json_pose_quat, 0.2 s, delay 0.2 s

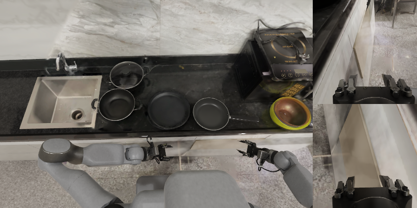R 352 -478 282, 47 37 -80, 88 -21 42, 54. L 307 -40 346, 17 -72 -67, -99 -14 -10, 54. Camera 74 54 1447, 46 0 -89, -2 -100 -1
{"right": {"position": [0.352, -0.478, 0.282], "rotation": [0.018, 0.710, 0.629, 0.317], "gripper": 0.054}, "left": {"position": [0.307, -0.040, 0.346], "rotation": [0.230, 0.678, -0.614, 0.333], "gripper": 0.054}}

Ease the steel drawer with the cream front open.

{"right": {"position": [0.353, -0.478, 0.280], "rotation": [0.016, 0.709, 0.630, 0.316], "gripper": 0.053}, "left": {"position": [0.307, -0.044, 0.345], "rotation": [0.230, 0.679, -0.613, 0.333]}}
